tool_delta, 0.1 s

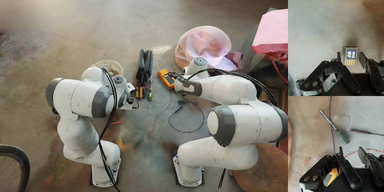R 294 980 528, 1 100 -1, -65 0 -76, 39. L -130 1096 496, 1 100 0, -99 1 14, 46. Camera 1117, 1 89 46, 100 -1 0

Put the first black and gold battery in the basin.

R496500515499498496501 L500502501499500501499
